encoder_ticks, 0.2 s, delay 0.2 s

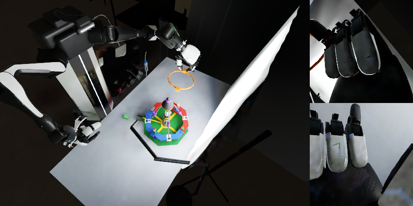R joints -60 -27 52 62 -40 13, 277 -218 125, 50 82 -29, 20 22 96, 91, tips 35 125 70, 36 9 77, 23 74 8, 39 72 -5, 53 72 -17. L joints -37 -46 59 48 73 35, 460 345 304, 15 -42 -90, 92 39 -3, 18, tips 31 -95 70, 31 -50 72, 20 -74 9, 32 -73 -5, 47 -73 -20. Camera 792 -290 1024, -36 40 -84, 74 67 0
1360,1741,2639,2749,1598,2193,91,35,125,70,36,9,77,23,74,8,39,72,-5,53,72,-17,1629,1520,2719,2590,2879,2442,18,31,-95,70,31,-50,72,20,-74,9,32,-73,-5,47,-73,-20

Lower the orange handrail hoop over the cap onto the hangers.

1360,1741,2639,2749,1598,2193,95,35,125,70,36,9,77,23,74,8,39,72,-5,53,72,-17,1599,1391,2758,2553,2876,2501,0,31,-95,70,31,-50,72,20,-74,9,32,-73,-5,47,-73,-20
